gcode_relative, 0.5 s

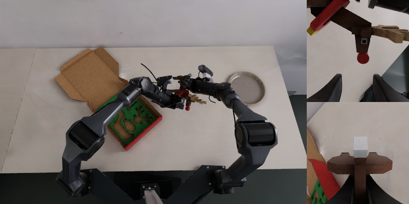R 434 -170 114, 49 57 -65, -12 -70 -70, 10. L 297 -122 174, -11 -68 -73, -30 -67 68, 38. Camera 7 -11 956, 37 -1 -93, -2 -100 0

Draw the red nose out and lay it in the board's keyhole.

T1 G91 G1 X0.8 Y-1.5 Z-0.8 A-0.5 B-0.2 C-0.3 S0.0
T2 G91 G1 X-1.2 Y-9.4 Z-9.9 A0.0 B0.0 C0.0 S38.5
